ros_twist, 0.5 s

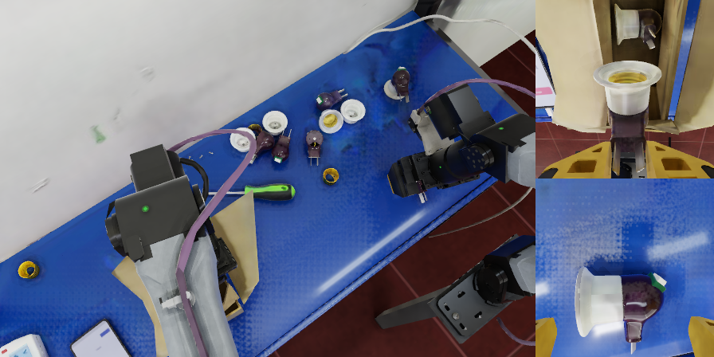R 219 -255 49, 24 0 -97, -31 -95 -8, 82. L 264 176 183, -6 9 -99, -7 -99 -9, 17. Camera 129 149 816, 30 -21 -93, -58 -82 0

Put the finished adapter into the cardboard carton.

right_twist: {linear: {x: 0.004, y: 0.002, z: -0.040}, angular: {x: 0.00, y: 0.00, z: 0.02}}
right_gripper: {position: 0.082}
left_twist: {linear: {x: -0.017, y: 0.012, z: -0.064}, angular: {x: 0.02, y: 0.16, z: -0.46}}
left_gripper: {position: 0.001}
